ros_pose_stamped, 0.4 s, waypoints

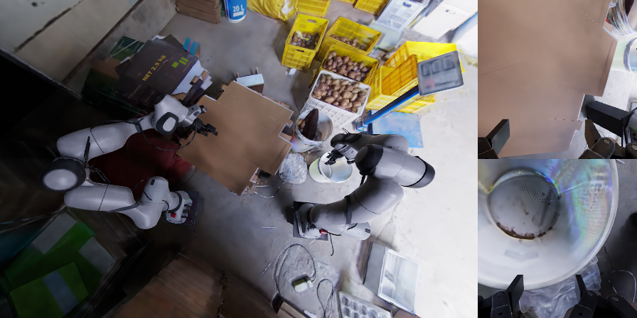R 419 -637 304, -21 17 -96, -88 39 26, 65. L 429 232 614, -8 -54 -84, -13 -83 54, 88. Camera 63 -2 1476, 25 6 -97, 10 -99 -3
right_pose: {position: {x: 0.4187, y: -0.6370, z: 0.3041}, orientation: {x: 0.538, y: -0.832, z: -0.128, w: 0.045}}
right_gripper: {position: 0.0651}
left_pose: {position: {x: 0.4294, y: 0.2321, z: 0.6139}, orientation: {x: 0.956, y: -0.072, z: -0.022, w: 0.283}}
left_gripper: {position: 0.0884}

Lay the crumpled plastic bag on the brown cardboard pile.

right_pose: {position: {x: 0.4039, y: -0.5134, z: 0.2808}, orientation: {x: 0.621, y: -0.777, z: -0.048, w: 0.090}}
right_gripper: {position: 0.0881}
left_pose: {position: {x: 0.4294, y: 0.2321, z: 0.6140}, orientation: {x: 0.956, y: -0.072, z: -0.022, w: 0.283}}
